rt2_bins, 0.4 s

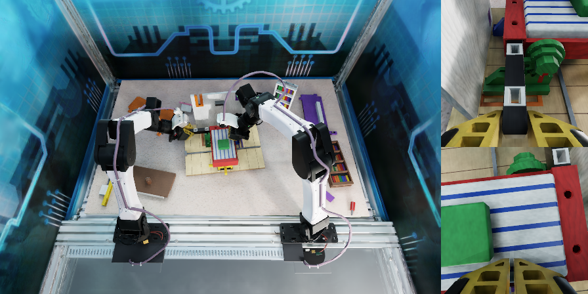R 360 -29 108, -2 50 -86, 100 0 -2, 0. L 400 139 74, 7 -87 -48, -100 -9 2, 16. Camera -152 -7 942, 48 2 -88, 0 -100 -2

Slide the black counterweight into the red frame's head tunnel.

0 128 128 128 128 128 128 255 130 121 128 128 129 129 215
